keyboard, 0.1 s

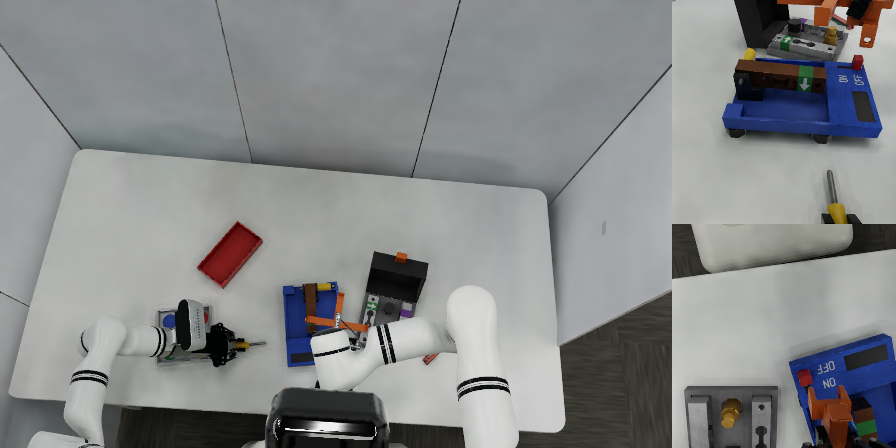R 0 1197 225, 0 97 26, -99 -4 15, 14. L -211 1293 228, 64 76 10, 15 1 -99, 15. Camera 1323, 0 93 37, 100 0 0

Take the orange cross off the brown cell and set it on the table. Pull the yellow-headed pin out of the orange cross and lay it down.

R> d9 f1 s8 k1 e2 x14 L> f2 x5
